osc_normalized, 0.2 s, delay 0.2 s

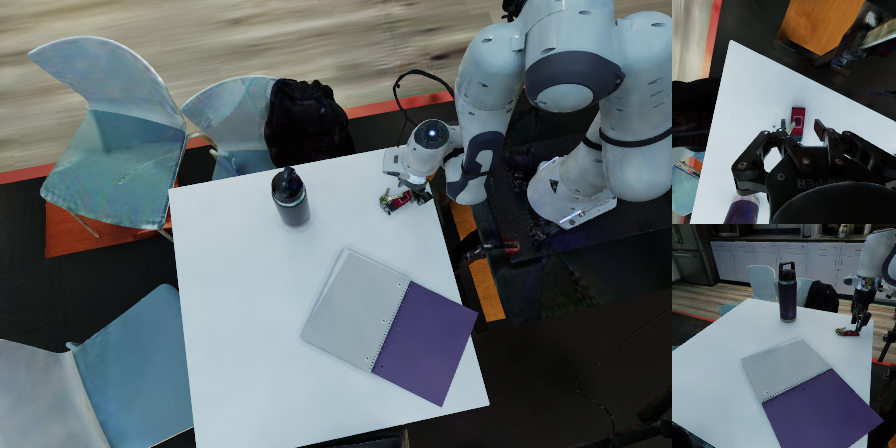R 338 -124 47, -1 0 -100, -37 93 1, 54. Camera 633 247 1244, -6 -26 -96, -97 23 0

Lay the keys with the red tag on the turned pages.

[-0.006, 0.001, 0.000, 0.000, 0.000, 0.000, -0.22]
